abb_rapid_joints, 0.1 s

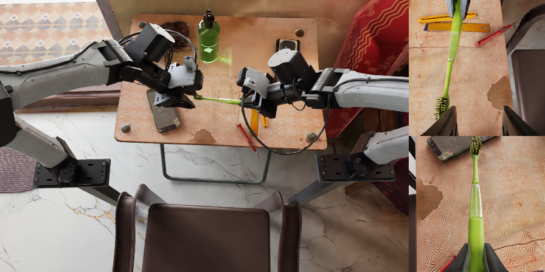R joints 54 77 38 -8 -17 -15, 165 -88 102, 15 70 -70, 97 -24 -2, 12. L joints -53 87 61 -31 29 33, 157 54 145, -11 -67 -73, -99 10 6, 37. Camera -219 15 886, 34 1 -94, -2 -100 -2
T_ROB_R: MoveAbsJ [54.4,76.8,38.1,-8.1,-16.6,-14.8], vmax, fine, tool0;
T_ROB_R: g_MoveTo 12.4;
T_ROB_L: MoveAbsJ [-53.3,87.1,60.5,-30.9,29.3,33.1], vmax, fine, tool0;
T_ROB_L: g_MoveTo 36.5;

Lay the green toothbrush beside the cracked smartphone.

T_ROB_R: MoveAbsJ [54.6,75.9,40.0,-7.4,-22.7,-19.3], vmax, fine, tool0;
T_ROB_R: g_MoveTo 6.9;
T_ROB_L: MoveAbsJ [-53.5,87.1,60.7,-27.6,27.9,32.4], vmax, fine, tool0;
T_ROB_L: g_MoveTo 35.6;
